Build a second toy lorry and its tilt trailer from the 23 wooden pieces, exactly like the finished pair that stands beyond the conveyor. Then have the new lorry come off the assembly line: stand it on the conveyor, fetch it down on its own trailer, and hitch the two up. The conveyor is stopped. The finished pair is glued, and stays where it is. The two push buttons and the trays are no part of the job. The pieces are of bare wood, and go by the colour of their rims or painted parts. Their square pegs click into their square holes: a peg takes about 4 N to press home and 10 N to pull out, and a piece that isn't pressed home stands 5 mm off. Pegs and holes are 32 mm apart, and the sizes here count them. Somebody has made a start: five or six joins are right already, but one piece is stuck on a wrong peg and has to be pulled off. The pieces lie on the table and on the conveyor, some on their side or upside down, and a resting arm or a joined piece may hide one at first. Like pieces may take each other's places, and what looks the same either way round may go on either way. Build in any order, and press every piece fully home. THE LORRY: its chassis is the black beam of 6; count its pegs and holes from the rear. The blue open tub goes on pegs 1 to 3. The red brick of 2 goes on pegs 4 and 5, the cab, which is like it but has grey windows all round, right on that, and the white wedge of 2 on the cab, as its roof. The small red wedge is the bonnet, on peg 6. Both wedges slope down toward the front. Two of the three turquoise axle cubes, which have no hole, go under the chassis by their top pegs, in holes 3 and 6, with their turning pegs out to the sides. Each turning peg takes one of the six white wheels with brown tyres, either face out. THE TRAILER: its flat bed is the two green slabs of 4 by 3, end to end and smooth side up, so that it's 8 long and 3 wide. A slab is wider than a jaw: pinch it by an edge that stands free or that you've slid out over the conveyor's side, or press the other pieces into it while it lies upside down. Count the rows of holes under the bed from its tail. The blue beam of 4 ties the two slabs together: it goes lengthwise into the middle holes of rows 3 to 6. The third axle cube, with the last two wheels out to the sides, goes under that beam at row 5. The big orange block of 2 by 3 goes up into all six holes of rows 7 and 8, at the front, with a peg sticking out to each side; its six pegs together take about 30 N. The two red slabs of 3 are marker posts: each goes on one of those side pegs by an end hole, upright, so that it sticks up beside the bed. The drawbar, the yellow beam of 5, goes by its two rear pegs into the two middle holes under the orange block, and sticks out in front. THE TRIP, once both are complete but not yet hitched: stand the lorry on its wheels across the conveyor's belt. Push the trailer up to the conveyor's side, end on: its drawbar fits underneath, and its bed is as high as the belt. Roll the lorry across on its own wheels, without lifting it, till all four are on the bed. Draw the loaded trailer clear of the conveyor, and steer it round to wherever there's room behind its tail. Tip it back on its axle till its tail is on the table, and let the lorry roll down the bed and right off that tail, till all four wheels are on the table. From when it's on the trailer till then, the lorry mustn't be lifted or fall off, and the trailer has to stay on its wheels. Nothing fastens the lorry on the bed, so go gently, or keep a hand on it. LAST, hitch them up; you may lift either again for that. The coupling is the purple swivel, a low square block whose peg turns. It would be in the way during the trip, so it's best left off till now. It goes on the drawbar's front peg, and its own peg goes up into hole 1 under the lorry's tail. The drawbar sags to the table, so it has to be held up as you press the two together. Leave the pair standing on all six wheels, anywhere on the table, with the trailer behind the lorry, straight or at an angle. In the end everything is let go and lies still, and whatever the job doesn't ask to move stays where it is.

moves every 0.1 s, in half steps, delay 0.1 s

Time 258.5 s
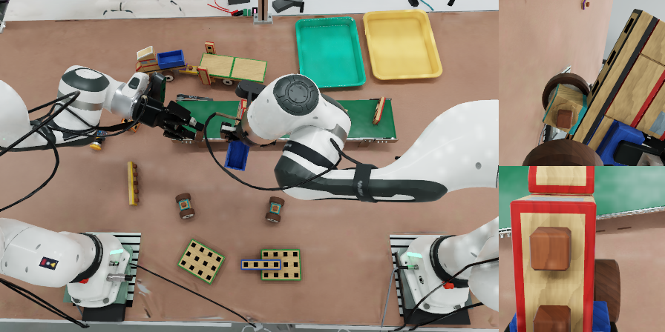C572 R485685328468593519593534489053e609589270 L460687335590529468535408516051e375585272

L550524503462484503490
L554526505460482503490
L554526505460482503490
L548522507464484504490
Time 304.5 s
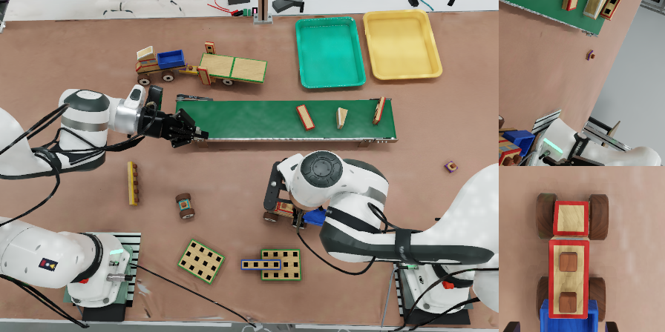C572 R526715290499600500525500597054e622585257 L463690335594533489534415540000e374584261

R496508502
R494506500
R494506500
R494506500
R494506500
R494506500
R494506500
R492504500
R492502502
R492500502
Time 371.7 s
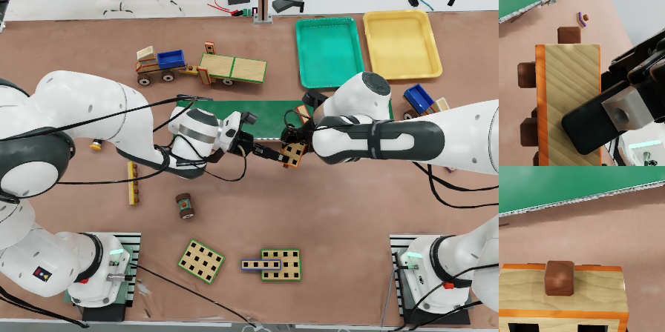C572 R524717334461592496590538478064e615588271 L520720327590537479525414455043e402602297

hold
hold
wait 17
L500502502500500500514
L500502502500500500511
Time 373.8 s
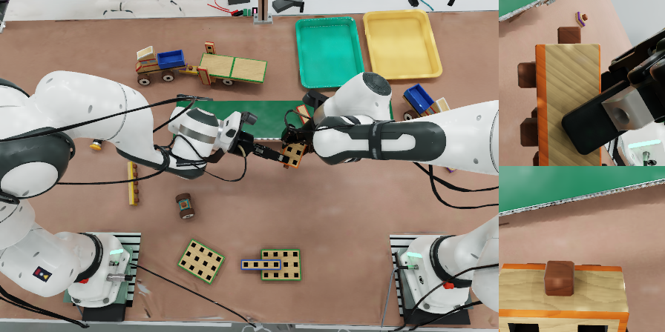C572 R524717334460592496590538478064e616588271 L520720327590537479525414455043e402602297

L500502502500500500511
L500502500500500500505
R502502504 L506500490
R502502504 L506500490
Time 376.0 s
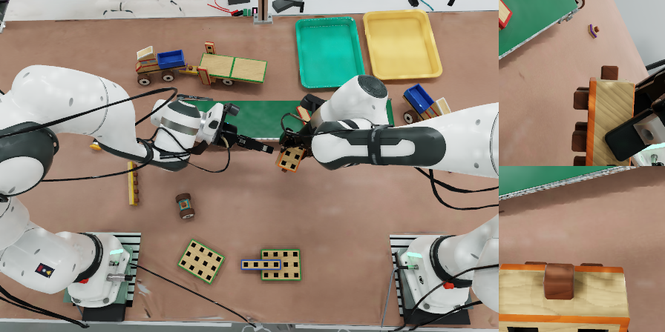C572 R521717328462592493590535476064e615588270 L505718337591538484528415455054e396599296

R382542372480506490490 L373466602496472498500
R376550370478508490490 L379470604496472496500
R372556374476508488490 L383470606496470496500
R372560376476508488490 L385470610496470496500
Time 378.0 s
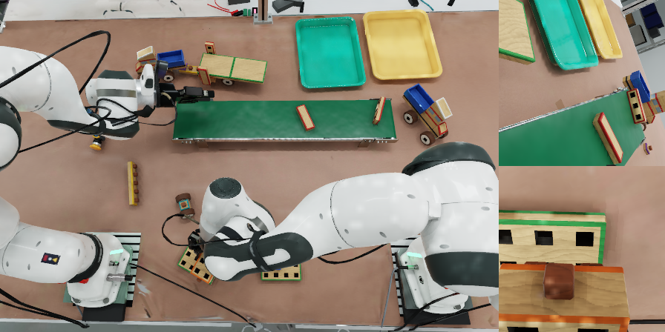C572 R459735250477587457589501454064e572612268 L461713381591537519541414470054e381596297

R486522484 L500502494
R486522486 L500504494
R488518488 L500504494
R490510494 L500504494
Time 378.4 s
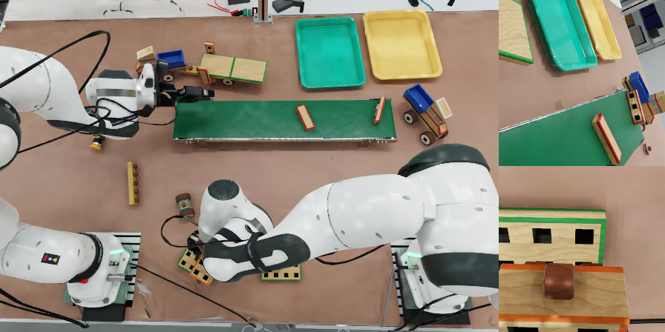C572 R458737249478587456589499454064e571613268 L461713381591537519541414470054e381596297

R494502498 L500504494
R496496500 L498502496
R500494502
R502494500
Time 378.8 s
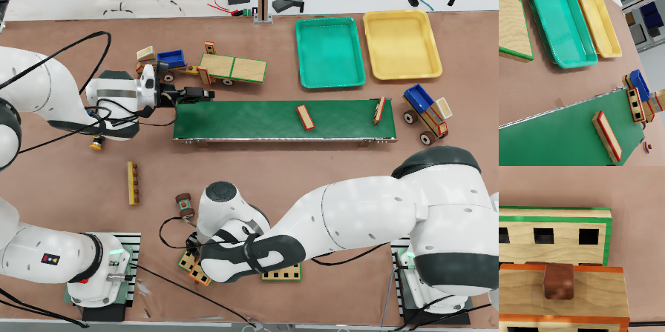C572 R457738248478587456589499454064e569615268 L461713381591537518541414470054e382596297

R504496500
R504496500
R504496500
R504496500
R504496500
R506496500
R506496500
R506496500
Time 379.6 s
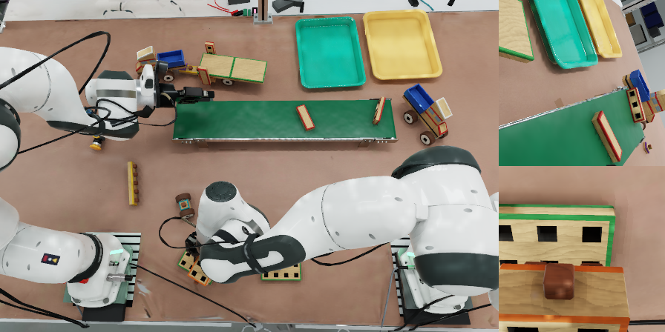C572 R456738248477587456588500453064e569615268 L461713381591537518541414470054e381595297

R506502500
R506506500
R504516500
R502524500
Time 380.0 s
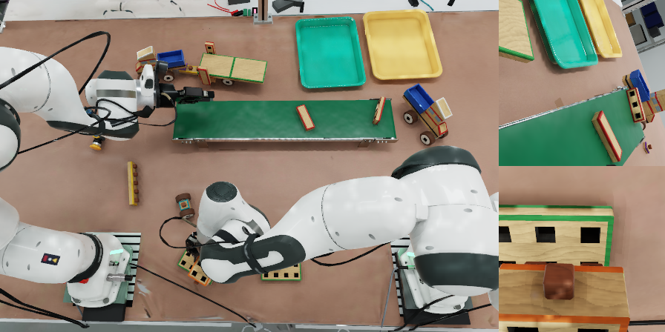C572 R457738248477587456588499453064e569615268 L461713381591537518541414470054e381595297

R500532500
R498538500
R494540500
R492540502
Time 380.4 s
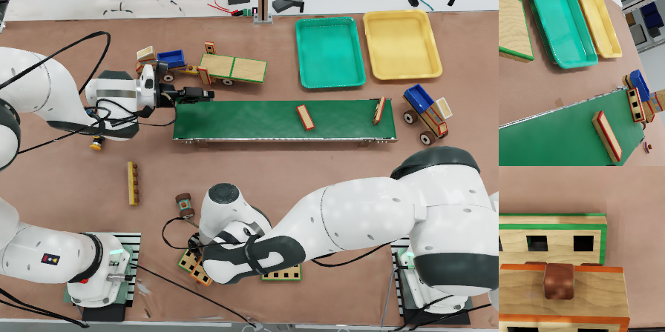C572 R458740248477587457588499452064e569616268 L461713381591537518541414470054e381595297

R490536502
R490532502
R488526502498496504490
R486522502498496504490
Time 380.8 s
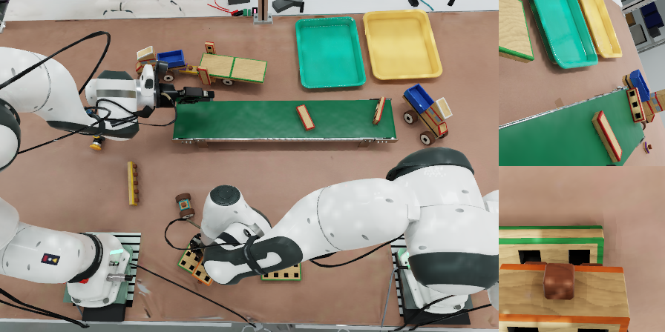C572 R458744248478587457587498452064e568617268 L461713381591537518541414470054e381595297

R486518502498494504490
R486516502500494504490
R486514502500496504490
R486514502
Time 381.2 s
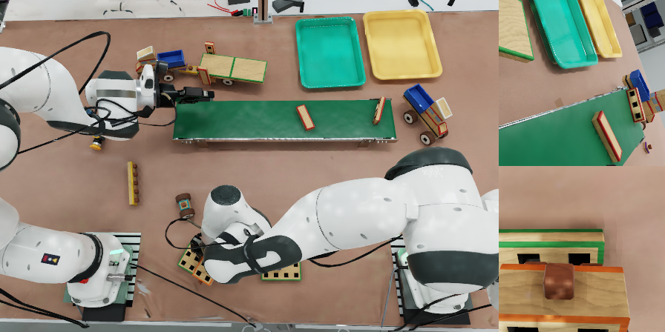C572 R458744248477587457588499452064e568617268 L461713381591537518541414470054e381595297

R486514502
R488512502
R490506500
R494502500
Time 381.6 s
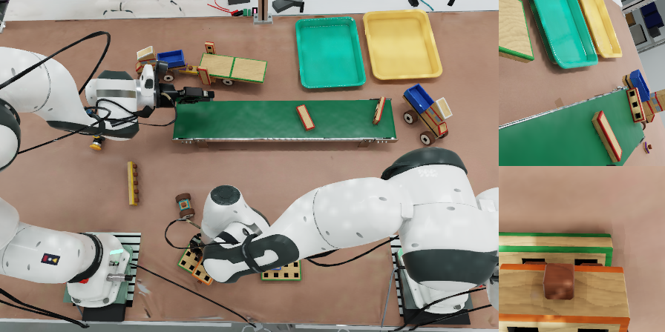C572 R457746248477587456588500453064e567619269 L461713381591537518541414470054e381595297

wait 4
R502504500
R502510500
R502514500
R502518500
R502518500
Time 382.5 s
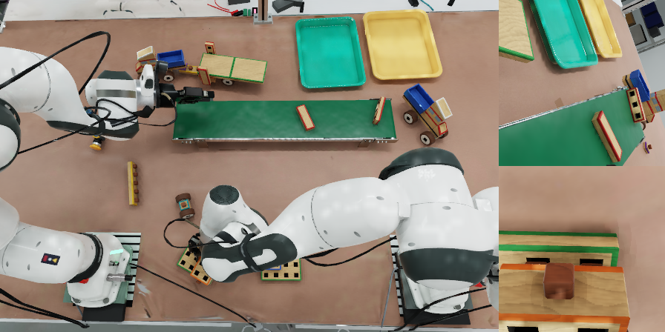C572 R456746248477587456588500453064e566620269 L461713381591537518541414470054e381595297

R502518500
R502518500
R502518500
R504518500
R504516502
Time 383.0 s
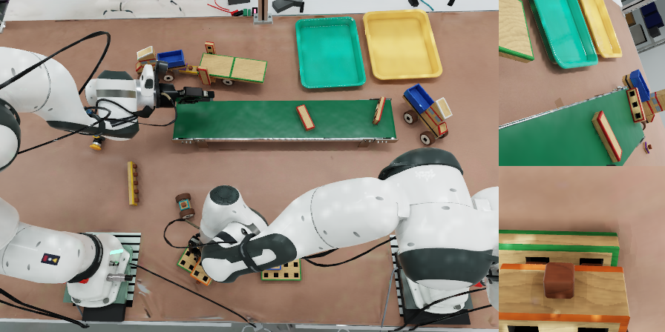C572 R456747248476587456588500453064e566620269 L461713381591537518541414470054e381595297

R502506502
R500502500
hold
R500502500500498500514
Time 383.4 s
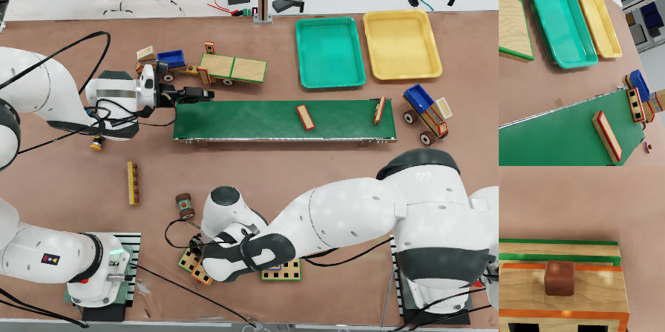C572 R457748248476587456588500453064e566621269 L461713381591537518541414470054e381595297

R500502500500498500512
R500502500500498500512
R500500502500500500506
R498492502
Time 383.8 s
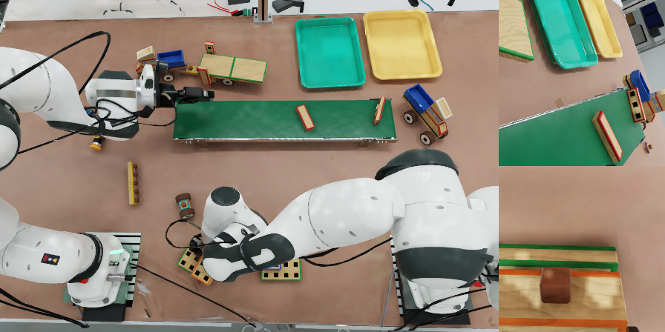C572 R457750248477587456588500453076e565621269 L461713381591537518541414470054e381595297

R496486502
R498484500
R502486500
R506490500
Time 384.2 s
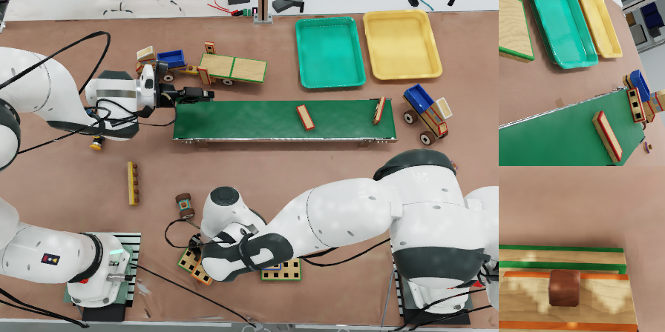C572 R456750248476587456588500453076e565622269 L461713381591537518541414470054e381595297

R508492498
R508492498
R508492498
R508492498
R510490500
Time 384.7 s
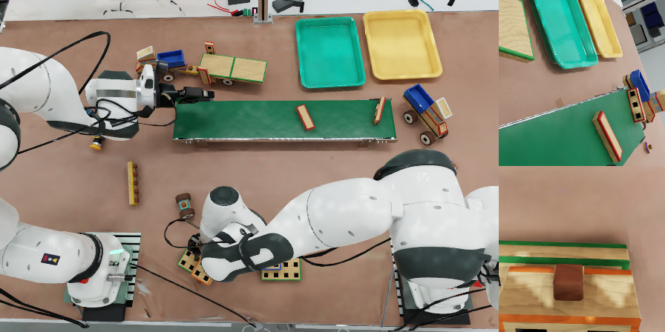C572 R455749248476587456588501453076e565622269 L461713381591537518541414470054e381595297

R514490502
R516480508
R518472514
R520462518502500496500
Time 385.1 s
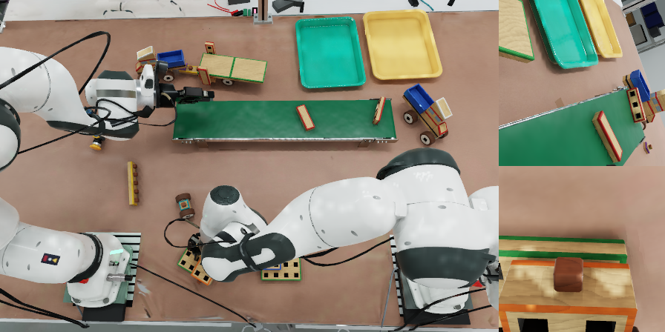C572 R456747249476587456588501453076e566620269 L461713381591537518541414470054e381595297

R520456520506500494500
R518462514516500488500
R516472510528500482500
R510488498542500477500
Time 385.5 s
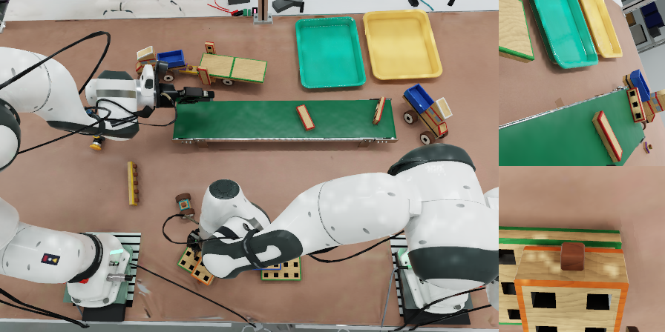C572 R457741251477588458588500453076e569616268 L461713381591537518541414470054e381595297

R502498486550500473500
R492504480554502473500
R484506482554502473500
R478508494548500479500
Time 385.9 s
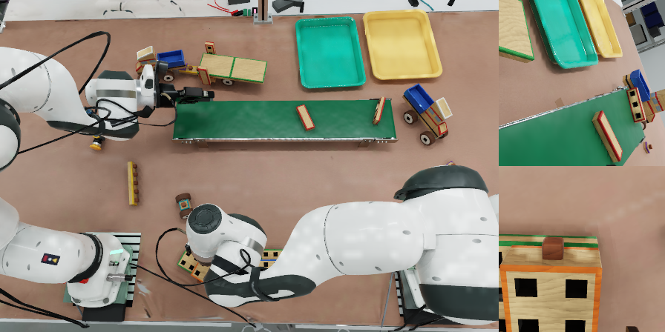C572 R460739248490597478589498454076e569614258 L461713381591537518541414470054e381595297

R472514504540500483500
R470522514530500488500
R470526520522500492500
R472524522516500496460
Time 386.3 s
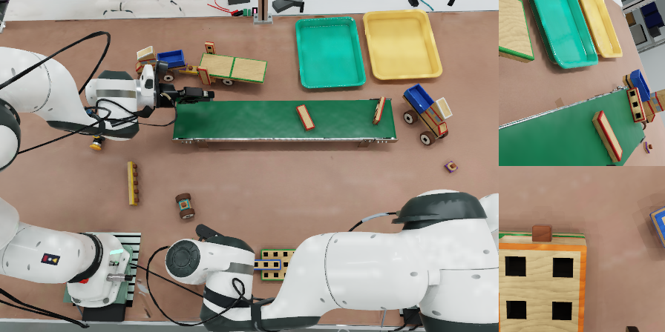C572 R460737245499600494589498454076e568616250 L461713381591537518541414470054e381595297

R476520520514500498460
R478516516512502500460
R480514512512500500460
R482512506510500500460
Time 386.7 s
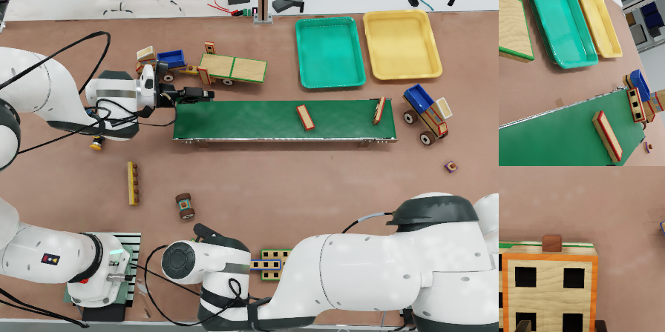C572 R459739247500600497588498453037e566618249 L461713381591537518541414470054e381595297

R484508502506500500467
R490504500502500500484
R494500502
R500498504
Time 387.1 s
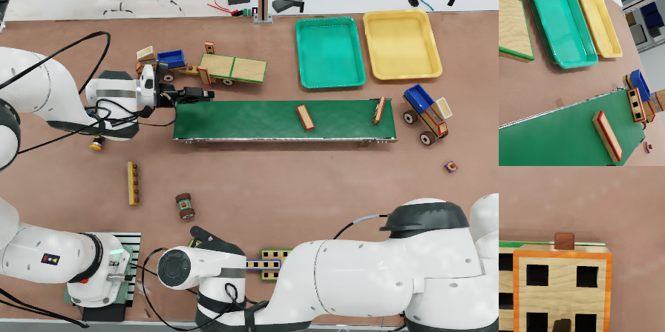C572 R457741247500600500589500454000e565621247 L461713381591537518541414470054e381595297

R502496504
R504496502
R504498500
R504498498
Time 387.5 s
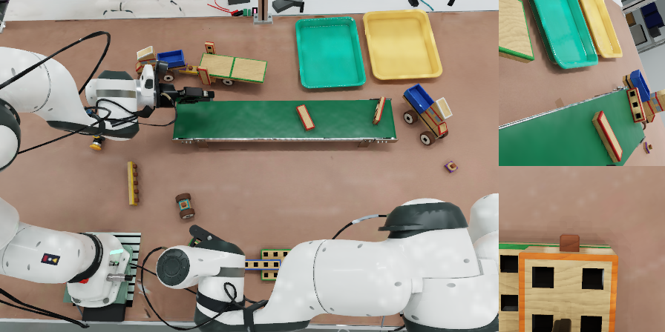C572 R456741248500600500588500453000e564621248 L461713381591537518541414470054e381595297

R504498498
R504498498
R504498498
R504498498
R504498498
R504498498
R504498498
R504496498
R504496498
R504500498
R504502498
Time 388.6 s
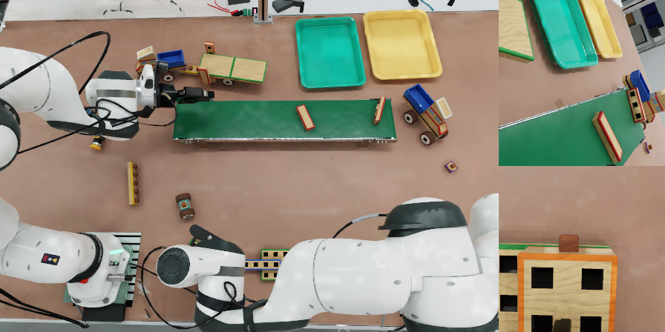C572 R456741248501600500588499453000e564621248 L461713381591537518541414470054e381595297

R504506500
R504512500
R502516500
R502518500
R498518502
R496520502
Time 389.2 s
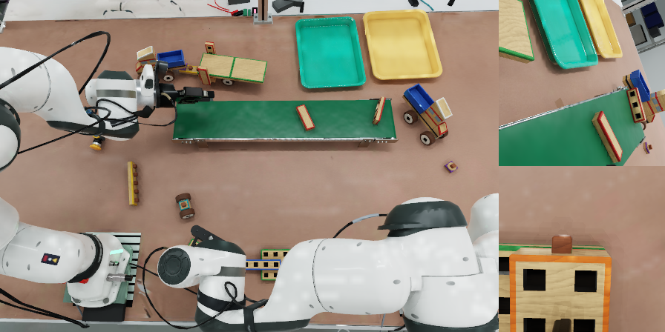C572 R458742248502600500588498453000e564621248 L461713381591537518541414470054e381595297

R494518502
R492518502
R492522502
R492526502
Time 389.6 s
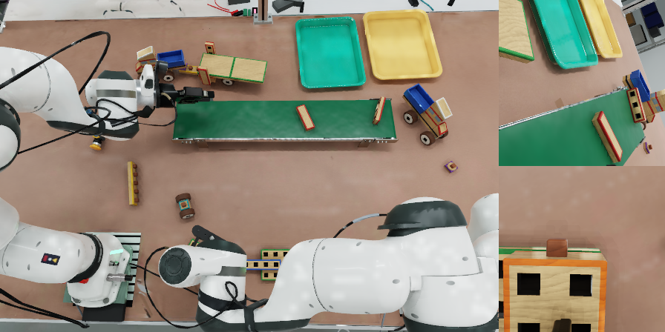C572 R458742248502600499588498453000e564621248 L461713381591537518541414470054e381595297

R496538504502498502500
R500548504504498500500
R508570506504498498500
R518598510506496494500
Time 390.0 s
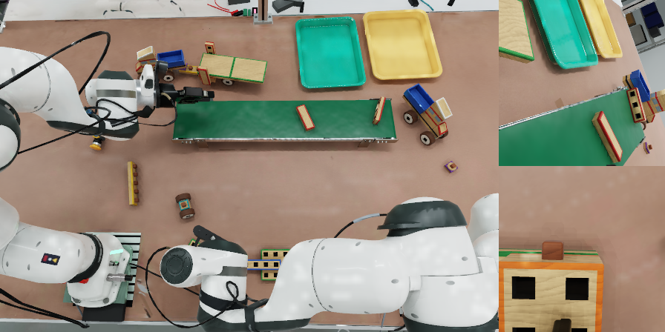C572 R459743248502600499588498453000e564621248 L461713381591537518541414470054e381595297

R532630512508496490500
R544664515510496486500
R554688517512496484500
R564710521512496482500
R500500500500500500500
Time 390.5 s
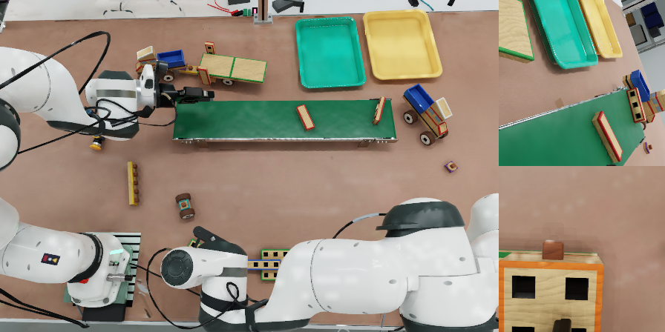C572 R459745248503600500589498454000e564622248 L461713381591537518541414470054e381595297

R500500500
R498492500
R498494500
R498494500
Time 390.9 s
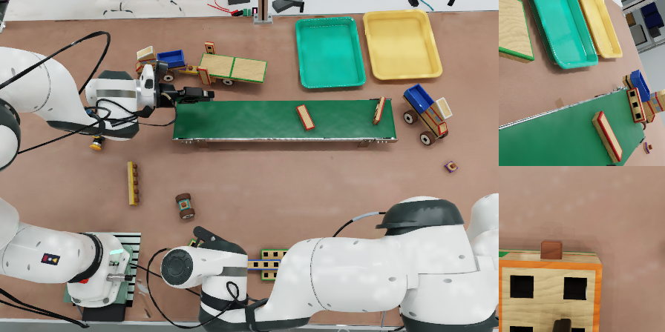C572 R459744248503600500589498454000e564622248 L461713381591537518541414470054e381595297

R498496502
hold
hold
hold
hold
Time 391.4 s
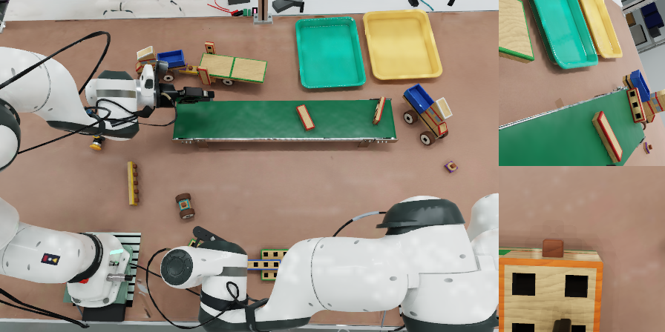C572 R459744247502600500589498455000e564622249 L461713381591537518541414470054e381595297

hold
hold
hold
hold
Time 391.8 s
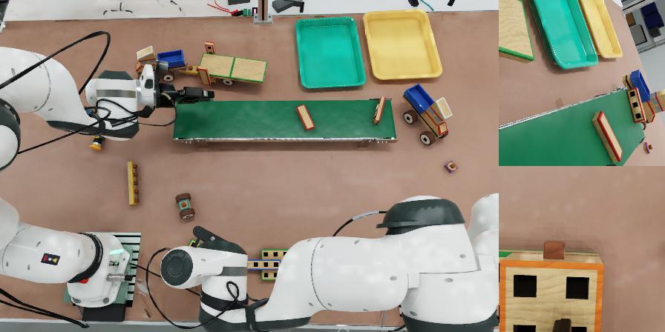C572 R459744248502600500589498454000e564622249 L461713381591537518541414470054e381595297

R498498498
hold
R494496500
R490494500
R488496500500502502500
R486496502
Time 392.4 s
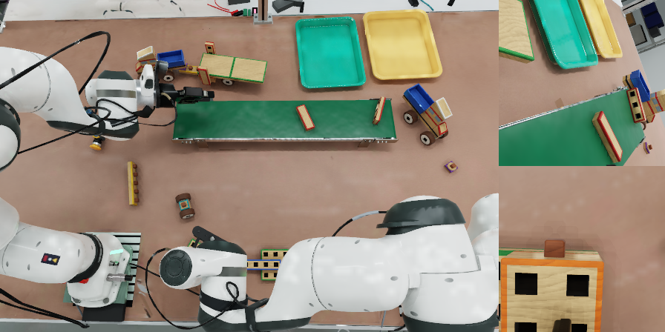C572 R459743248502600500589498454000e564621249 L461713381591537518541414470054e381595297

R488502502
R490506502500500504500
R492510502
R492514502
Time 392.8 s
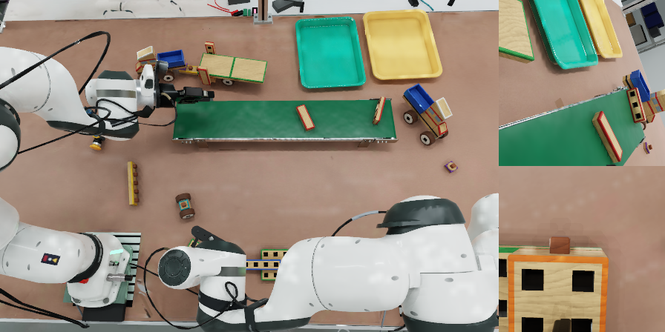C572 R458742248502600500588498453000e564621249 L461713381591537518541414470054e381595297

R492516502
R492518502
R492518500
R492518500
R492518500
R492518502
R494524502
R496526502
R502536502500500498500
R506540500
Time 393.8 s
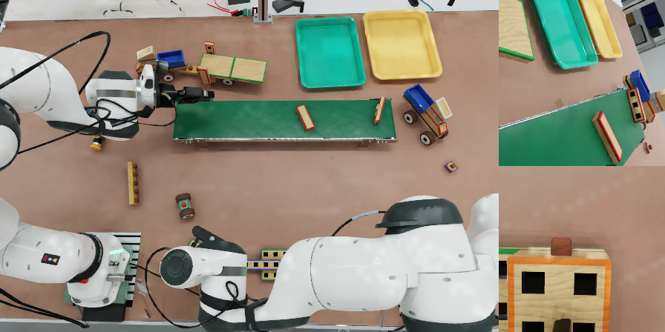C572 R458744248501600500588499453000e564622249 L461713381591537518541414470054e381595297

R512560502500500494500
R522588502500500492500
R536620502502500488500
R548654505502500484500
R556680505502500480500
R566706507502500478500
R566706505502500478500
R566706507502500478500
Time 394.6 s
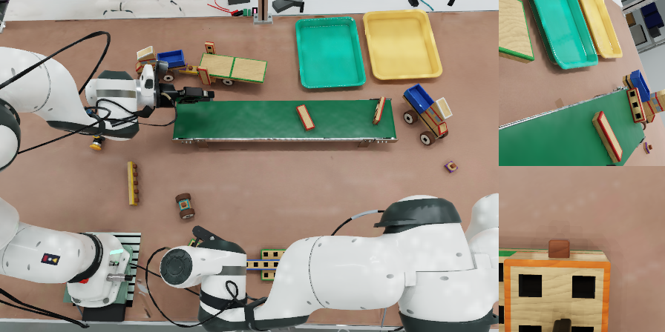C572 R458745248502600500588498453000e563622249 L461713381591537518541414470054e381595297

R566706507504500478500
R566706505504500480500
R550664505502500484500
R536622502500500490500
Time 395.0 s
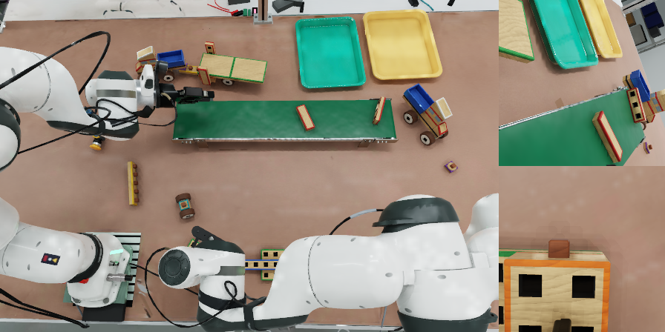C572 R458745248503600501588498453000e563623249 L461713381591537518541414470054e381595297

R522586502500500494500e480536490
R510550500500500498500e488520490
R500528500500500502500
R490506500500500504500
R490506500
R492506500
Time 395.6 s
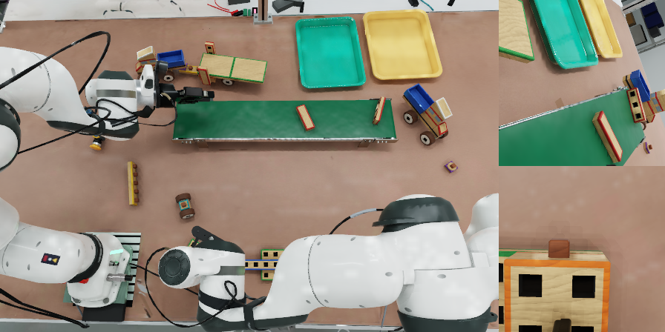C572 R458745248503600500588498453000e563623250 L461713381591537518541414470054e381595297

R494508500
R496508500
R496508500
R496508500
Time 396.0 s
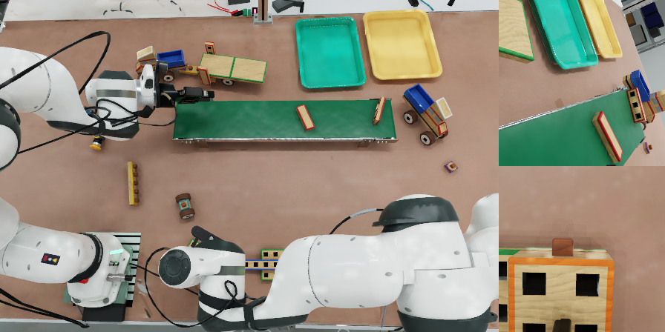C572 R457745248502600501588499453000e563623249 L461713381591537518541414470054e381596297

R496506498
R498506496
R498506496
R498506496
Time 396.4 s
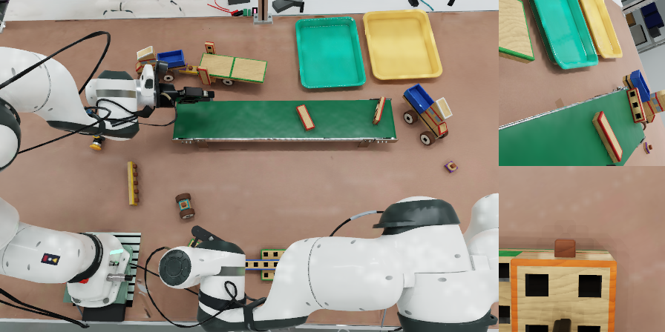C572 R457745248501600501588499452000e563623249 L461713381591537518541414470054e381596297

R498506496
R500506496
R500506496
R500506496
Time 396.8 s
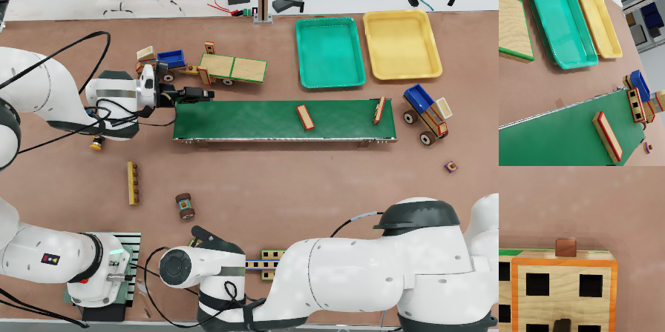C572 R457745248501600501588499453000e563623248 L461713381591537518541414470054e381596297

R500502496 L492502494496500506494
R500500496 L482502488492500510494
R500486496 L456504469482500524495
R500470498 L435504449470500534500
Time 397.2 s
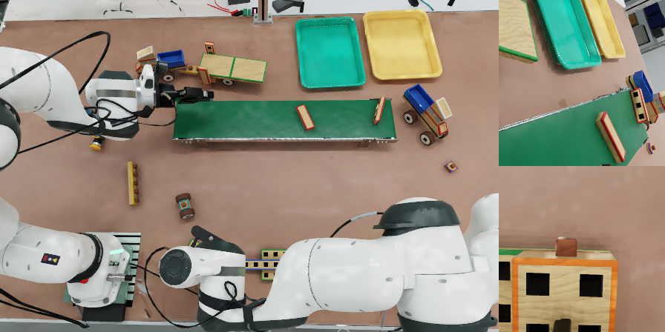C572 R457745248501600501588499453000e563623248 L460715381590539518543415471048e381595296

R500454498 L405496427457498547500
R500436500 L381488408451496557500
R502430502 L365486394449494563500
R506426502 L358488386447494565500
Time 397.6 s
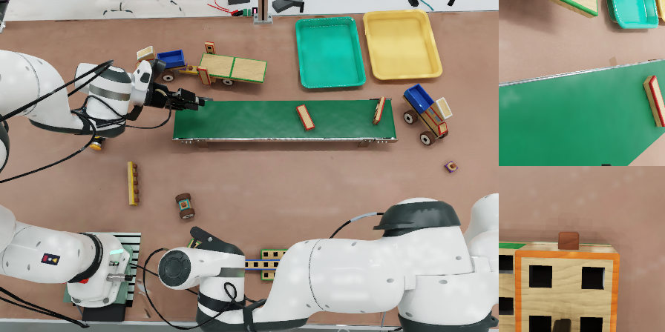C572 R456743247500600500588500453000e563623248 L448719374578562506562423487049e380592290

R512436504 L356496384447492565500
R514448504 L358506384447492565500
R514460506 L360516384447492565500
R516466506 L360524386445492565500
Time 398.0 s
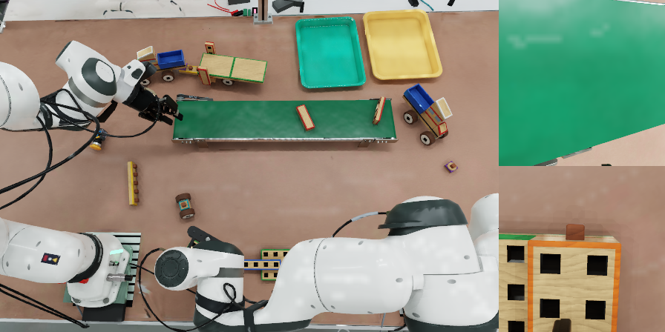C572 R455739247499600500588501453000e565621248 L429720360553584486585447505049e377588280

R512470506 L363540392447492563500
R508476504 L369552398449494561500
R506486504 L387566414457494553500
R504498502 L405578431463494548500
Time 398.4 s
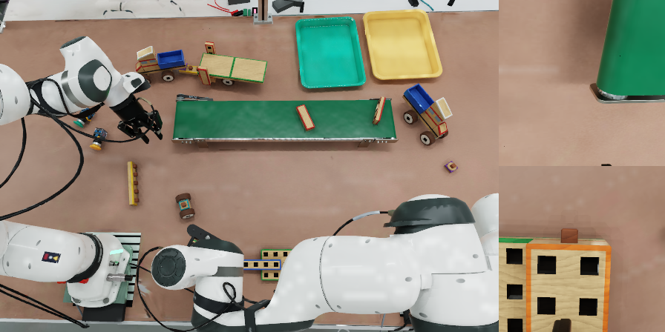C572 R456734248501600500588499453000e566619249 L410726346526590464596478516049e376588281

R504506502 L433570451472496536500
R504508502 L450556467480496526500
R502506502 L468530486488498518500
R498504502 L476510498494498514500
